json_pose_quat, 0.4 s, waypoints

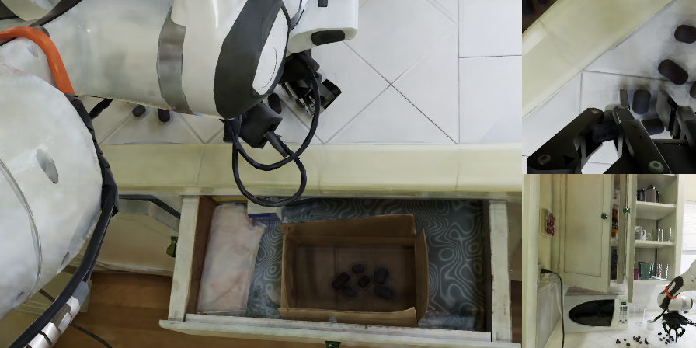R 530 -309 21, 0 0 -100, 92 39 0, 33. Camera 174 -311 711, 38 11 -92, -35 -90 -26
{"arm": {"position": [0.530, -0.309, 0.021], "rotation": [0.001, -0.550, -0.835, 0.000], "gripper": 0.033}}

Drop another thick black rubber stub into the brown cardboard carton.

{"arm": {"position": [0.529, -0.309, 0.021], "rotation": [0.004, -0.548, -0.836, 0.002], "gripper": 0.029}}
